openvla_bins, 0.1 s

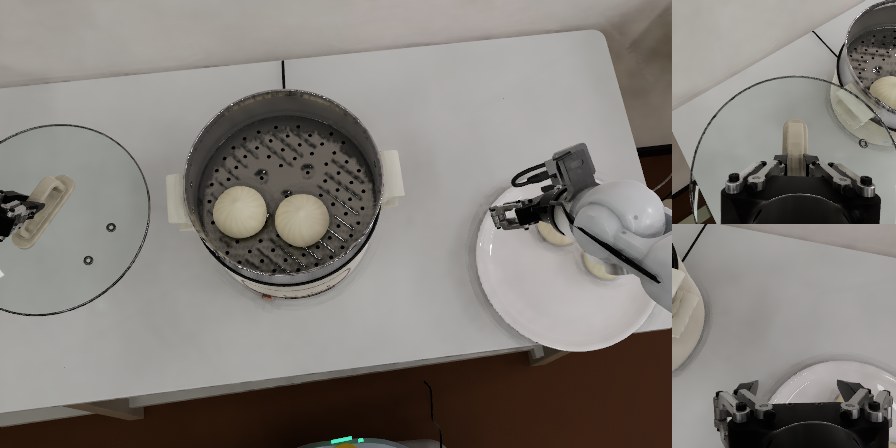R 280 -37 1137, -17 -11 98, 93 -36 12, 90. L -407 -28 990, 23 -10 97, 87 47 -15, 18. Camera 1241, 0 -31 -95

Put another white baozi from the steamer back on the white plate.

111 125 118 129 124 117 255 128 128 128 128 128 128 0
